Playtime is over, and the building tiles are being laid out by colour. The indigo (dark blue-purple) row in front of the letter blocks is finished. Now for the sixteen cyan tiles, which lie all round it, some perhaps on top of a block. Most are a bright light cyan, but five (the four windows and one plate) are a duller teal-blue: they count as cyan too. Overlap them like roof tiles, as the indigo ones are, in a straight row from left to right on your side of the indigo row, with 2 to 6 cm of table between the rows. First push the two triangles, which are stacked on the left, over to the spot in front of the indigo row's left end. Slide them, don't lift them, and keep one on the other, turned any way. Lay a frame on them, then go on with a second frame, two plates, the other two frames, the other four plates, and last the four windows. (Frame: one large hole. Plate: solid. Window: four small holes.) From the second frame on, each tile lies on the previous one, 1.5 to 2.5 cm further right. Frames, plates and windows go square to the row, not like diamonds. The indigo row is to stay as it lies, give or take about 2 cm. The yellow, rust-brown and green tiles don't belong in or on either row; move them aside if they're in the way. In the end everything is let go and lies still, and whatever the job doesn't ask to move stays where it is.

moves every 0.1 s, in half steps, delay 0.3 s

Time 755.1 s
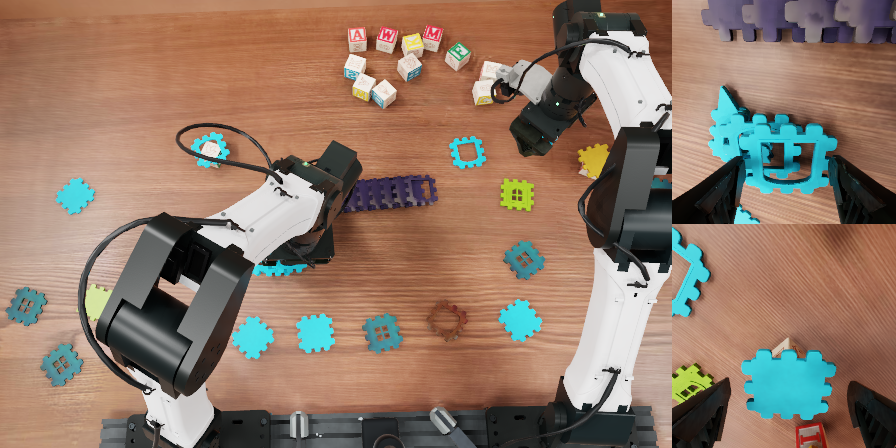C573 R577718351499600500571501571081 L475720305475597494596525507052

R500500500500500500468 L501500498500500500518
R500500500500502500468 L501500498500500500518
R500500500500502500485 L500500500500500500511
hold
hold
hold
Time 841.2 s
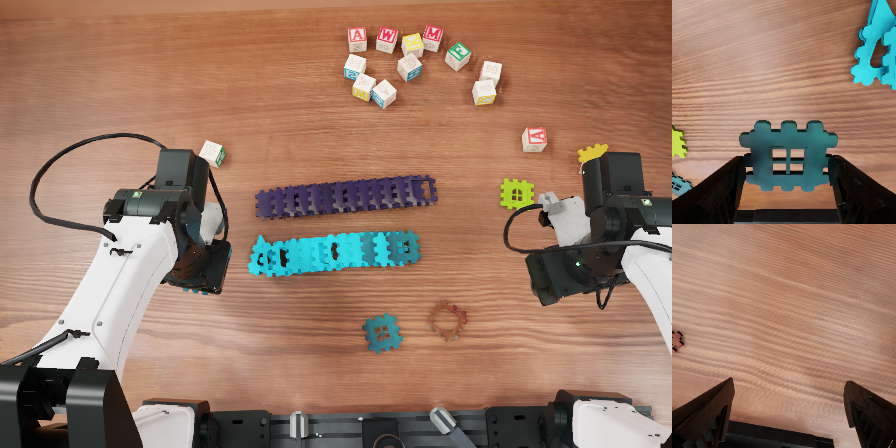C573 R574706288500600501597500524076 L448705293487599494598512482052

L582478535512480503500
L582480535512480503500
L583480536512480503500
L586480535511482502500
L586480535511482502500
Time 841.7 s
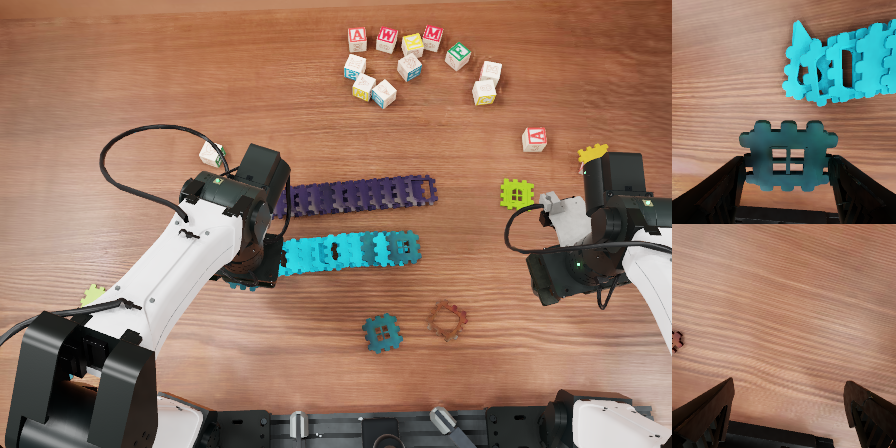C573 R574706288500600501597500523076 L464706295484598493598515488052

L587480534512484500500
L590482533512484500500
L591482531512484500500
L594482531510484499500
L592484529510484499500
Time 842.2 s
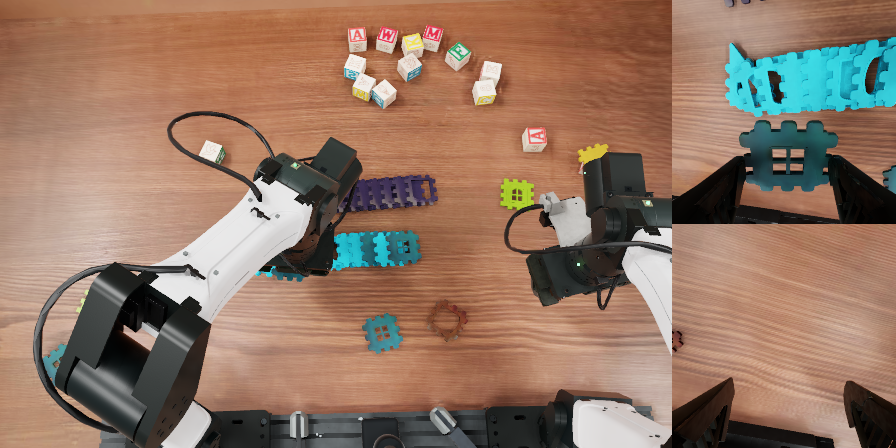C573 R574706288500600501597500523076 L479705298481598493598518494052

L595484529511486497500
L594490526509486496500
L594496526509488496500
L565494520508490495500
L560500517508492495500
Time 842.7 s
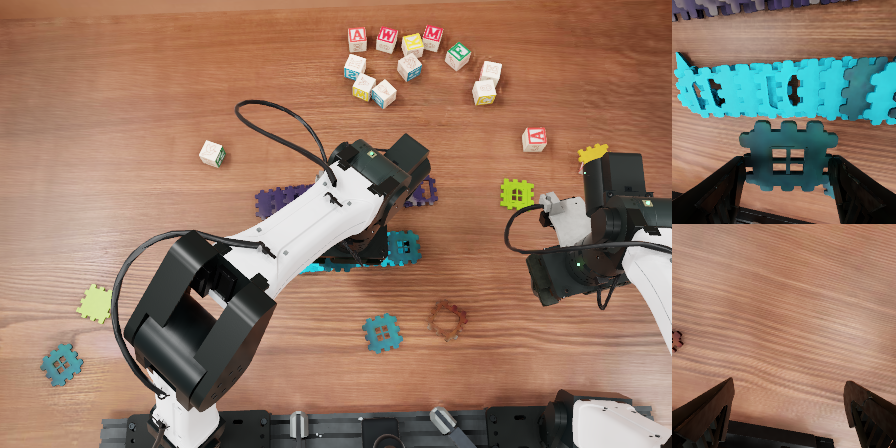C573 R574706288500600501597500523076 L496706301479597493598521500052

L558502516506492494500
L561504518506494494500
L545500511505496496500
L539498512505498496500
L537496513506498494500
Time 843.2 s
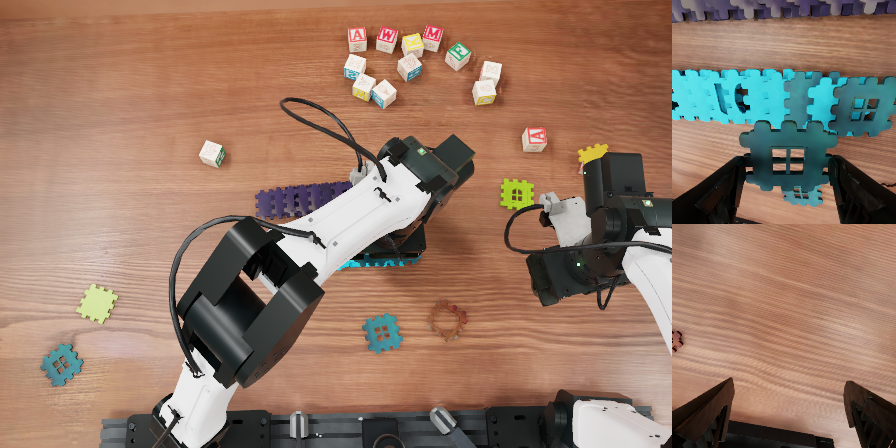C573 R574706288500600501597500523076 L509709303478597493597522505052

L538498514506498494500
L535500512506498494500
L535498512506500494500
L534496513504500493500
L536496514504500493500
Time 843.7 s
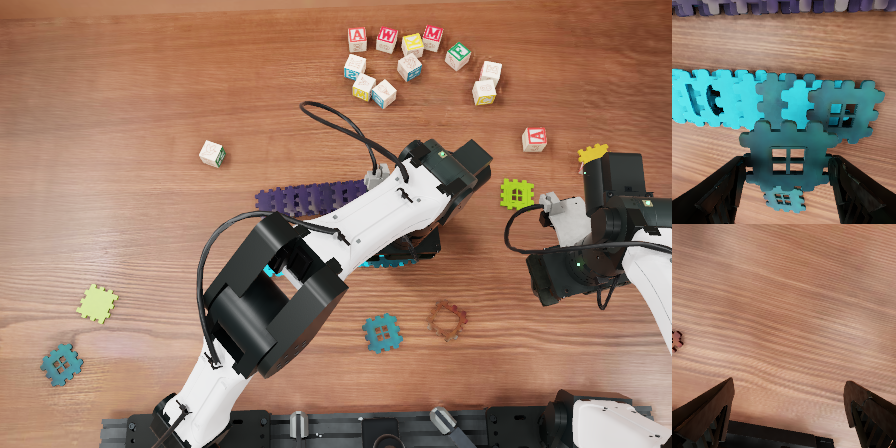C573 R574706288500600501597500523076 L513712304477597493597523506052

L534496513504500493500
L529492510506500494500
L525490508506500494500
L523486509506500494500
L521486512506500494500
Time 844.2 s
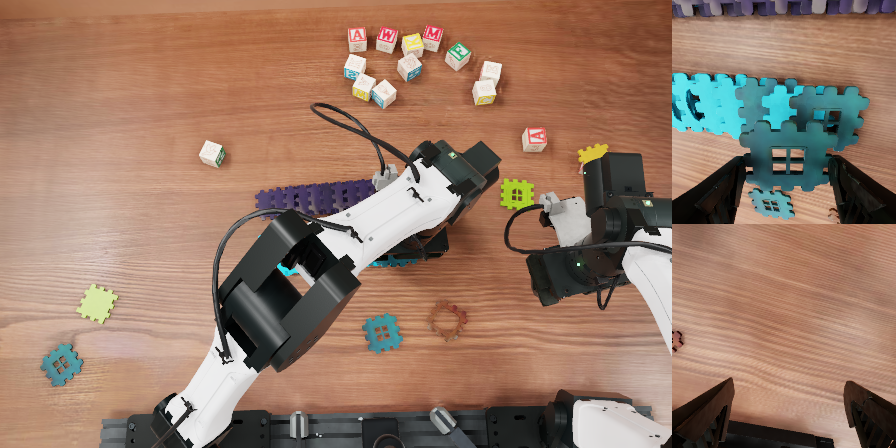C573 R574706288500600501597500523076 L516714304477597493597523507052

L521486512506500494500
L519486511506500494500
L515490507503502495500
L507494504
L505496503
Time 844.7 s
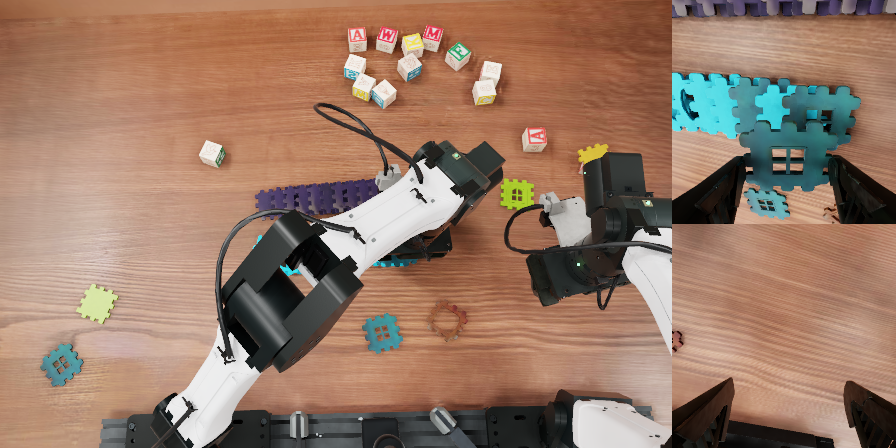C573 R574706288500600501597500523076 L517713305479598494597522507052

L503496502
hold
hold
hold
hold
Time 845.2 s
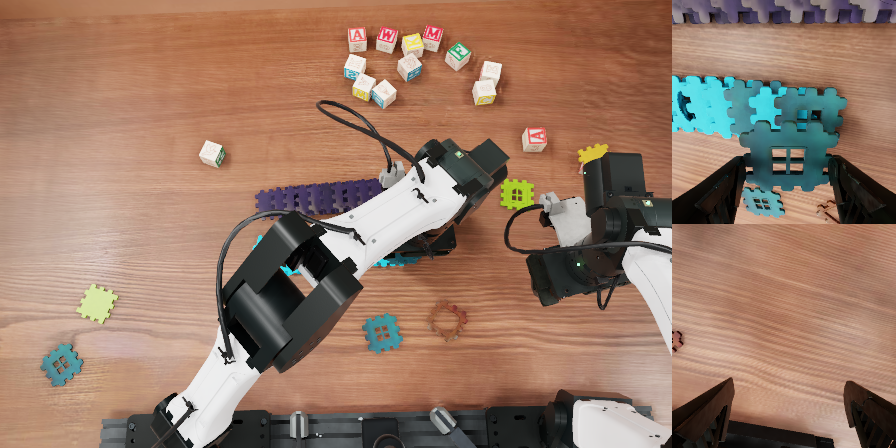C573 R574706288500600501597500523076 L518713305480598495598520507052

L515510507
L526520511
L529528510
L518526501
L513524498
L511518502
L509518501
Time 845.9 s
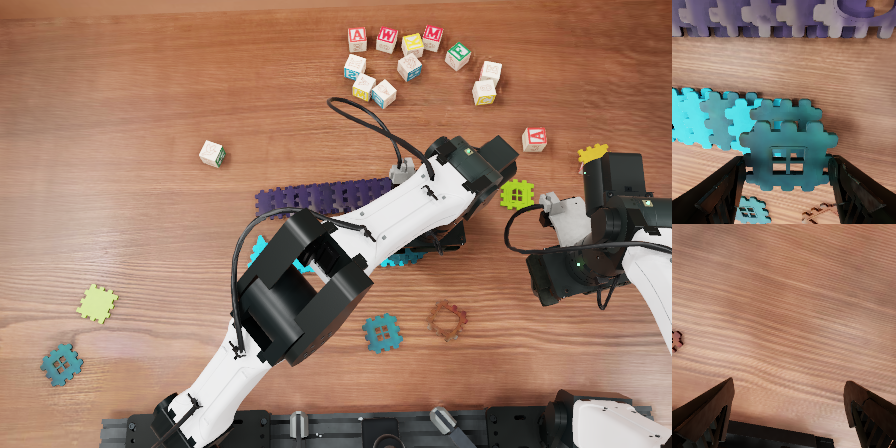C573 R574706288500600501597500523076 L523716308481598495598519507052

L507520500
L507520500
L505516499
L504516498
L503516499
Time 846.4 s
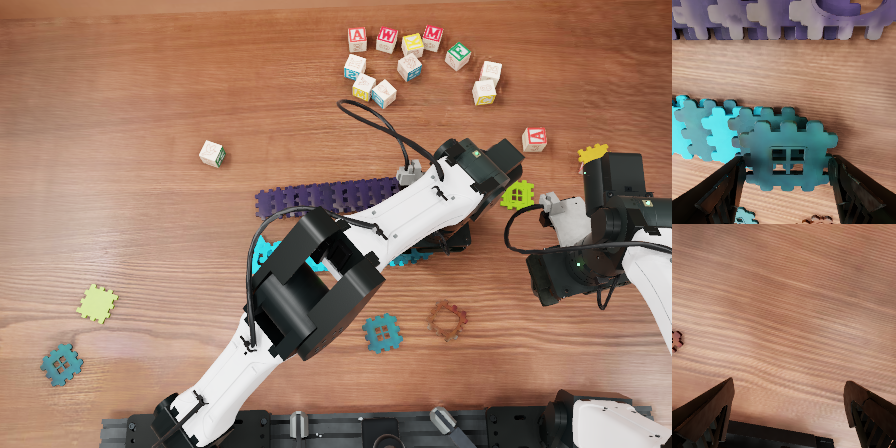C573 R574706288500600501597500523076 L525719308481598495598520506052

L501514498
L501512498
L503508499
L503508499
L503508499
